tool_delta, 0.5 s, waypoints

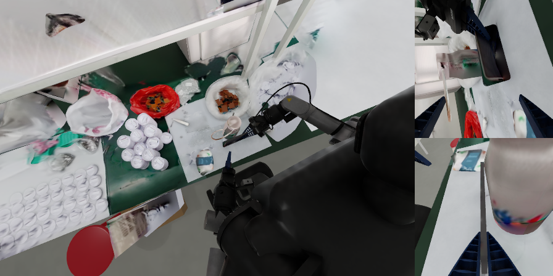R 204 798 198, -69 58 -43, -39 21 90, 7. L 100 708 56, 20 46 86, -2 88 -47, 100. Camera 839, 0 97 23, 100 0 0

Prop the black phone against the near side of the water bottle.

R501501500500500500523 L500500500500500500501
